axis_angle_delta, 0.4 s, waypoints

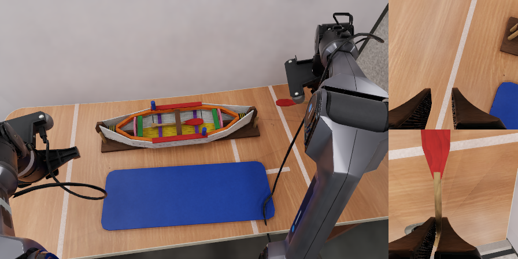R 395 -381 95, 7 -26 -96, 98 -14 11, 6. L 254 290 122, 30 16 -94, 32 -95 -6, 23. Camera -31 6 646, 56 -7 -83, -12 -99 0

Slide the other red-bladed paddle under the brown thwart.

right position: 1.7 17.2 3.7; rotation: -0.59 -0.03 0.81 22.5; gripper: 0.0
left position: 0.0 0.0 0.0; rotation: -0.56 -0.65 0.51 0.2; gripper: 2.3
